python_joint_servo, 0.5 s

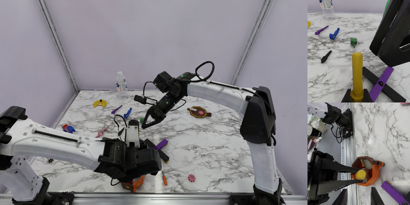R joints 47 119 111 -60 -51 -12, 222 32 211, -40 70 -59, 78 -9 -63, 26. L joints -84 98 66 -37 -61 -71, 182 62 160, 89 -8 -45, -6 -100 6, 17. Camera -174 1 659, 77 -1 -64, 0 -100 1
right.servo_j([0.822, 2.084, 1.934, -1.047, -0.883, -0.202])
right.gripper.move(0.026)
left.servo_j([-1.472, 1.717, 1.158, -0.651, -1.061, -1.237])
left.gripper.move(0.017)

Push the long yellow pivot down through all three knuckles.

right.servo_j([0.835, 2.093, 1.933, -1.030, -0.873, -0.188])
left.servo_j([-1.473, 1.717, 1.164, -0.643, -1.079, -1.239])
left.gripper.move(0.002)
